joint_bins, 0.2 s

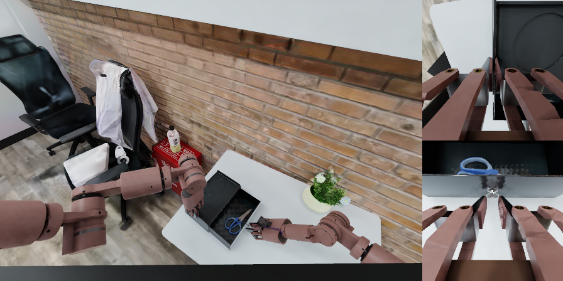R joints -98 76 68 -98 28 45 -19, 362 -171 32, 37 43 -82, 77 -64 1, 18. L joints -127 -117 143 -49 -21 81 -120, 399 62 87, -3 -2 -100, 77 -64 -1, 4. Torso joints 243. Base. Camera 58 1 839, 72 0 -69, -1 -100 0

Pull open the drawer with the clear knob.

127 127 128 127 129 127 128 0 128 128 128 128 128 128 128 0 128 128 128 128
